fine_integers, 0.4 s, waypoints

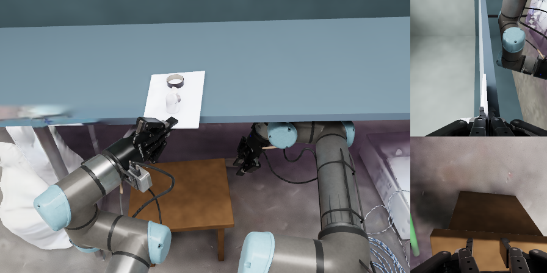R 589 -257 344, 4 46 -89, -99 10 0, 40. L 470 -35 716, 53 -85 0, 1 0 -100, 5. Camera -109 38 1233, 69 -18 -70, -28 -96 -3
58851,-25688,34449,-18427,20481,4504,3960,46957,-3480,71605,-5399,19044,-19023,507

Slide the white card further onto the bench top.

58853,-25693,34448,-18435,20480,4512,3900,45840,-3489,71293,-6516,18194,-18256,7612
